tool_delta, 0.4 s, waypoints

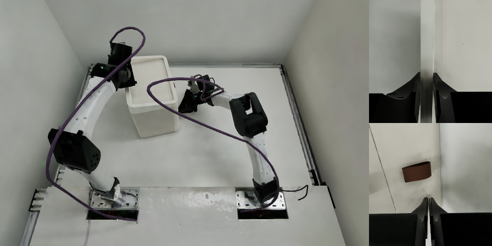R -29 912 596, -79 59 14, 60 79 8, 0. L -239 688 591, -18 70 69, 97 0 25, 15. Camera 950, 0 87 50, 100 0 0

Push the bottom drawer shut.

R516498446505499496540 L507500494499498501530
